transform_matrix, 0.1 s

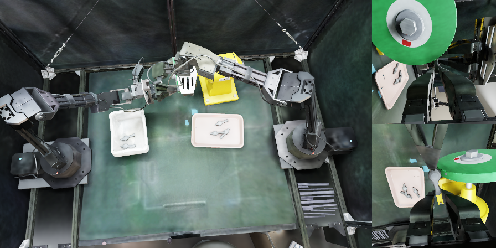R 213 -37 201, 3 -2 -100, 100 -3 3, 11. L 206 18 192, 9 -100 -2, -5 -2 100, 8. Camera -221 -6 1044, 32 -1 -95, -7 -100 -1
right matrix: 0.026 0.999 0.029 0.213 0.999 -0.026 -0.023 -0.037 -0.022 0.029 -0.999 0.201; gripper: 0.011
left matrix: 0.995 -0.052 0.091 0.206 0.090 -0.021 -0.996 0.018 0.054 0.998 -0.017 0.192; gripper: 0.008

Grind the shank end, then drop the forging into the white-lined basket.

right matrix: 0.020 0.976 0.218 0.223 1.000 -0.022 0.006 -0.035 0.010 0.218 -0.976 0.240; gripper: 0.000
left matrix: 0.966 -0.239 0.093 0.218 0.088 -0.033 -0.996 0.020 0.241 0.970 -0.011 0.232; gripper: 0.000
